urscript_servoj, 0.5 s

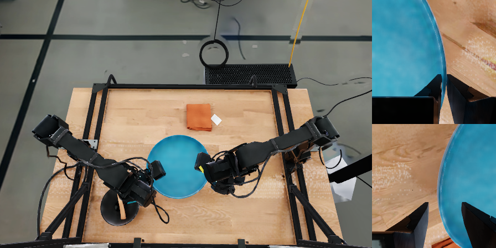R joints 20 100 87 -60 11 -57, -98 -84 168, 9 34 -94, 24 90 35, 32. L joints -32 95 75 -61 -18 30, -127 155 139, 19 -29 -94, -45 82 -34, 4. Camera -289 10 1029, 41 1 -91, 1 -100 0
servoj([0.3565, 1.7464, 1.5222, -1.0416, 0.2000, -0.9930]) # right
rq_move(154) # right
servoj([-0.5559, 1.6645, 1.3115, -1.0714, -0.3171, 0.5290]) # left
rq_move(241) # left

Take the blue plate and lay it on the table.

servoj([0.2181, 1.2567, 1.1975, -0.8812, 0.0173, -0.9366]) # right
rq_move(151) # right
rq_move(255) # left
